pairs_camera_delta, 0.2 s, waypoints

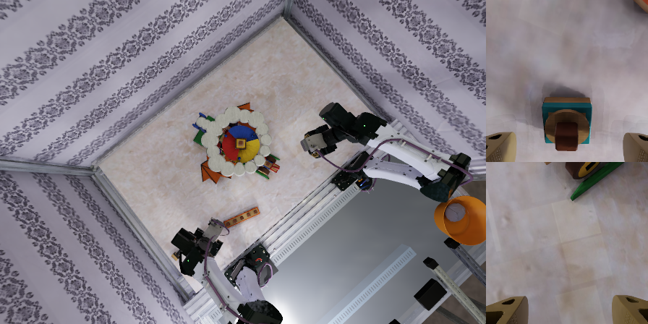R 264 -60 838, -44 28 85, -40 -91 9, 50. L -143 320 890, 0 10 100, 86 50 -5, 65. Camera 950, -1 -11 -99

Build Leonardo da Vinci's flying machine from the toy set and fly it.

R: position x=+0 y=+0 z=+0 grip=+1 | L: position x=+0 y=-1 z=+11 rotation rx=-0.3 ry=-0.1 rz=+0.1 grip=+1
